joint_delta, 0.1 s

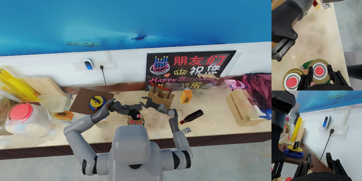R joints 12 24 -13 -81 33 -32 58, 457 -74 282, 31 88 37, 81 -45 37, 36. L joints -66 40 71 -109 -46 51 -41, 358 -45 201, 0 -68 -74, -100 -1 1, 35. Camera -85 -13 1249, 55 -1 -83, -5 -100 -2

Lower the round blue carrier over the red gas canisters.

R500500500500500500500499 L494501495499495505497501
